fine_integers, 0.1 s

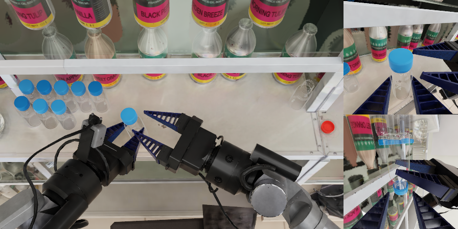R 453 107 202, 51 86 -2, -86 51 4, 46. L 463 128 157, 76 -58 -30, -55 -82 17, 38. Camera 139 61 1013, 38 -2 -93, -4 -100 0
45253,10735,20218,-7938,14524,8295,4588,46262,12824,15703,21508,-5100,14777,3777

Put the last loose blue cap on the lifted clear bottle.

44133,7517,20806,-7888,14462,8258,4734,46458,14484,14442,22559,-4394,15864,0
